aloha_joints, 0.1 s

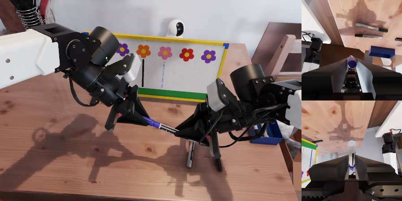R joints 17 89 59 -37 -53 -51, 267 -74 171, -2 85 -53, -98 9 18, 12. L joints -30 101 86 -56 44 54, 278 8 194, -17 -72 -68, 98 -7 -17, 15. Camera 2 -11 586, 65 1 -76, 5 -100 3
[-0.531, 1.770, 1.501, -0.986, 0.774, 0.937, 0.17, 0.295, 1.562, 1.024, -0.643, -0.922, -0.884, 0.14]

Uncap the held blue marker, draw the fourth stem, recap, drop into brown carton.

[-0.534, 1.776, 1.503, -0.981, 0.784, 0.939, 0.00, 0.296, 1.562, 1.026, -0.633, -0.932, -0.885, 0.00]
